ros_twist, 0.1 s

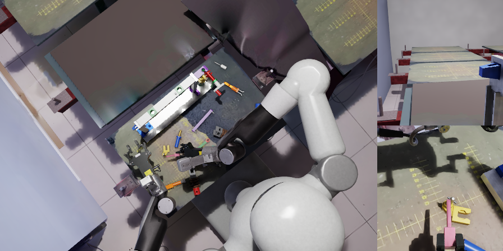R 340 102 37, 45 59 -67, 87 -45 20, 11. L 476 217 100, 99 -14 -10, -14 -99 1, 28. Camera 329 67 1302, 6 -5 -100, -63 -77 0

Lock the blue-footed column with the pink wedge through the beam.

right_twist: {linear: {x: 0.088, y: -0.059, z: 0.029}, angular: {x: 0.06, y: -0.45, z: -0.02}}
right_gripper: {position: 0.000}
left_twist: {linear: {x: -0.104, y: -0.101, z: 0.001}, angular: {x: -0.08, y: -0.28, z: -0.27}}
left_gripper: {position: 0.027}
